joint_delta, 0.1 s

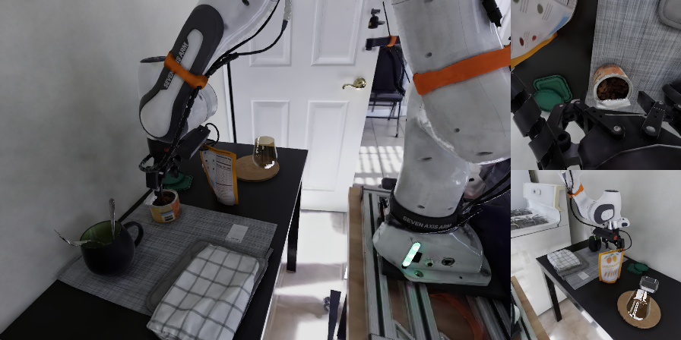R joints 8 25 -8 -120 8 154 -10, 626 8 101, 16 2 -99, -9 100 0, 88. Camera 183 508 534, 28 -80 -54, -95 -31 -4

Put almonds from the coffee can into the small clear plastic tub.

R520516484507501513563499
